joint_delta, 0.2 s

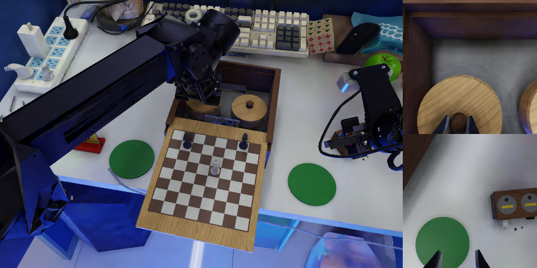R joints 6 98 77 -37 -9 -15, 434 -235 135, 48 20 -85, 39 -92 0, 25. L joints -32 146 141 -58 -15 -23, 536 31 92, 50 -3 -87, -8 -100 -1, 13. Camera 75 -28 605, 57 8 -82, 13 -99 0

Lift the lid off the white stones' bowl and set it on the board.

R500500500500500500501 L492461514447496493487
